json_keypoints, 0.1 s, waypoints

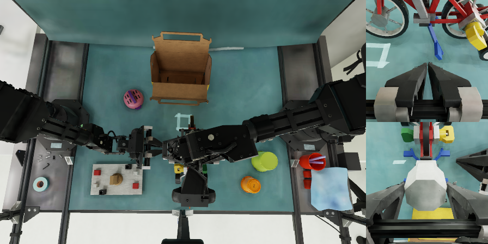R -115 -30 220, 1 -2 -100, 1 100 -2, 58. L -93 63 48, -2 -91 -41, -100 1 3, 0. Camera -152 -1 784, 21 0 -98, 0 -100 0
{"right": {"points": [-115.7, -27.3, 340.5, -115.3, -68.5, 221.3, -114.3, 9.3, 219.7]}, "left": {"points": [-90.9, 172.1, 97.0, -103.2, 62.8, 47.9, -83.2, 62.7, 47.3]}}

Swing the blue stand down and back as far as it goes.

{"right": {"points": [-116.5, -28.2, 321.1, -115.6, -48.2, 201.4, -115.0, -11.0, 200.9]}, "left": {"points": [-86.7, 175.1, 101.5, -118.2, 66.9, 54.3, -72.5, 65.6, 49.2]}}
